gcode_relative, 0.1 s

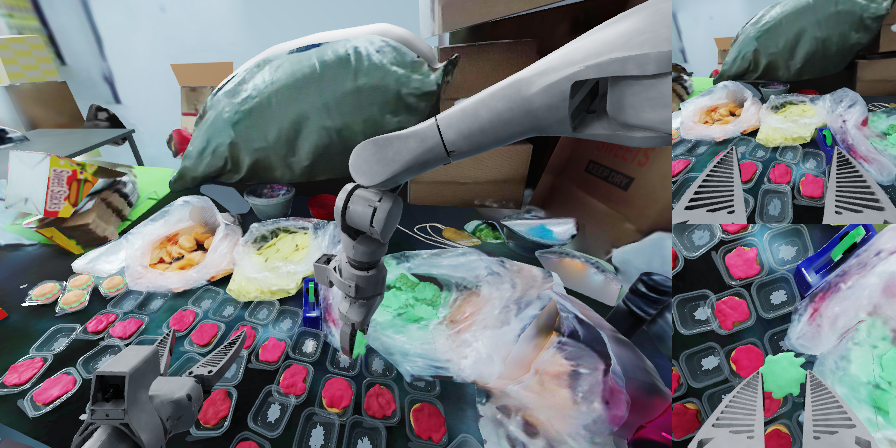R 407 -13 125, 4 0 -100, 84 -54 3, 55. L 348 262 223, 94 0 -34, 0 -100 0, 119. Base. Camera 47 26 659, 84 1 -54, 1 -100 0

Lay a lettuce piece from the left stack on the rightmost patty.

T1 G91 G1 X-9.1 Y6.5 Z-7.3 A0.3 B0.2 C0.2 S51.4
T2 G91 G1 X0.0 Y0.0 Z0.0 A0.0 B0.0 C0.0 S119.2
